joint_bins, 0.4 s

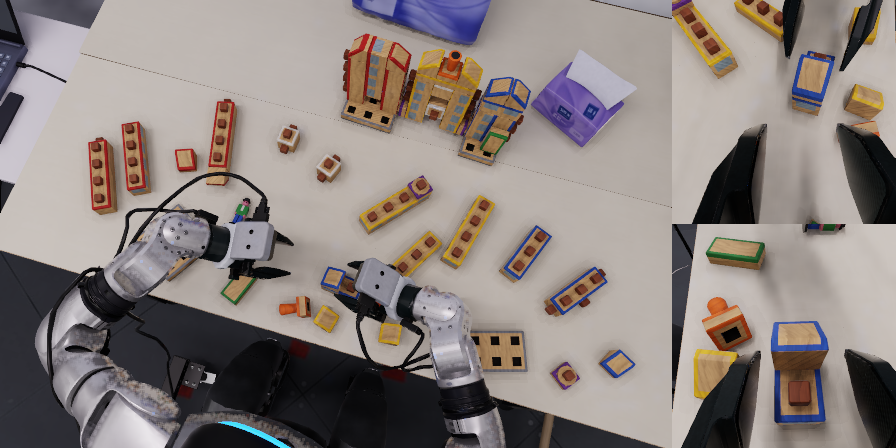R joints -39 -30 35 3 16 24 60, 276 24 61, -1 84 -54, 100 1 0, 49. L joints -15 58 -5 -25 -25 40 -60, 260 120 109, 29 -73 -62, -94 -34 -4, 40. Camera 137 -22 857, 26 12 -96, 43 -90 0

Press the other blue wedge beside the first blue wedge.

163 96 92 76 146 171 104 170 128 128 128 128 128 128 128 122
